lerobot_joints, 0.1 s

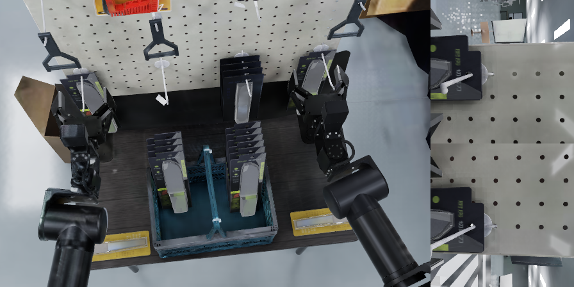R joints -26 -21 30 -71 -29 -5 -19, 691 -225 345, 100 0 3, 0 -100 2, 90. L joints -24 23 -21 -71 28 -5 11, 689 291 350, 100 0 3, 0 -100 1, 91. Camera 137 57 1412, 35 -4 -94, -10 -99 0
{"right_j1.pos": -26.3, "right_j2.pos": -21.5, "right_j3.pos": 29.9, "right_j4.pos": -71.4, "right_j5.pos": -28.7, "right_j6.pos": -5.3, "right_j7.pos": -19.1, "right_grip.pos": 85, "left_j1.pos": -23.9, "left_j2.pos": 23.3, "left_j3.pos": -21.4, "left_j4.pos": -71.2, "left_j5.pos": 27.8, "left_j6.pos": -4.9, "left_j7.pos": 11.0, "left_grip.pos": 85}

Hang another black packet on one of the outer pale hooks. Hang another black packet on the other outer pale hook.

{"right_j1.pos": -19.7, "right_j2.pos": -25.0, "right_j3.pos": 30.0, "right_j4.pos": -82.5, "right_j5.pos": -29.6, "right_j6.pos": -1.6, "right_j7.pos": -23.4, "right_grip.pos": 85, "left_j1.pos": -16.9, "left_j2.pos": 26.1, "left_j3.pos": -20.8, "left_j4.pos": -81.5, "left_j5.pos": 29.4, "left_j6.pos": -1.7, "left_j7.pos": 14.5, "left_grip.pos": 85}
